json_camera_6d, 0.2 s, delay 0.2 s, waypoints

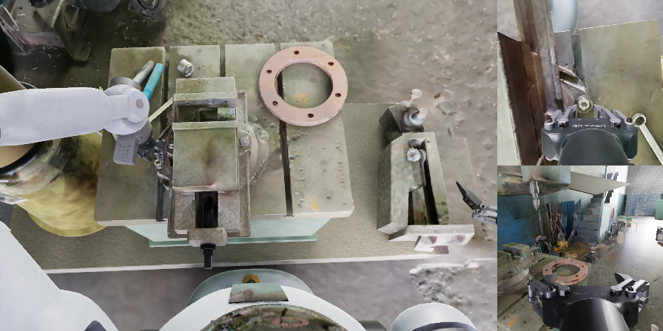R 459 10 724, -43 -74 52, 90 -42 14, 102. L -250 -15 980, 0 33 94, -100 -8 2, 32. Camera 966, 0 -33 -94
{"right": {"position": [0.459, 0.010, 0.724], "rotation": [-0.112, -0.529, -0.841, 0.896, -0.420, 0.145], "gripper": 0.102}, "left": {"position": [-0.250, -0.015, 0.980], "rotation": [-0.082, 0.940, -0.330, -0.997, -0.079, 0.023], "gripper": 0.032}}

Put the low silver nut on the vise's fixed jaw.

{"right": {"position": [0.459, 0.010, 0.724], "rotation": [-0.112, -0.529, -0.841, 0.896, -0.420, 0.145], "gripper": 0.102}, "left": {"position": [-0.248, -0.010, 0.985], "rotation": [-0.100, 0.940, -0.327, -0.995, -0.094, 0.034], "gripper": 0.023}}
